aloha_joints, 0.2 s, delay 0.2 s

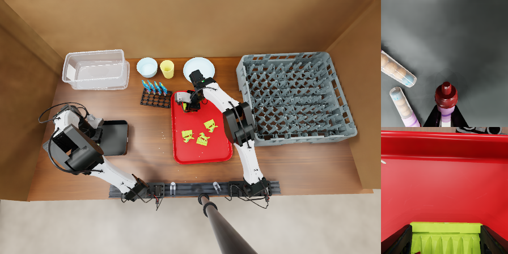R joints 25 142 114 -50 -28 -67, 430 46 18, -5 50 -86, 100 9 0, 54. L joints 43 119 81 -61 -9 44, 241 497 27, -20 2 -98, -4 -100 -1, 9. Camera 29 30 895, 31 -1 -95, -2 -100 0
[0.746, 2.077, 1.422, -1.061, -0.150, 0.773, 0.10, 0.439, 2.471, 1.984, -0.876, -0.483, -1.172, 0.58]

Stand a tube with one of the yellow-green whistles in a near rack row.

[0.728, 1.962, 1.437, -1.109, -0.151, 0.755, 0.04, 0.434, 2.403, 1.990, -0.912, -0.481, -1.099, 0.43]
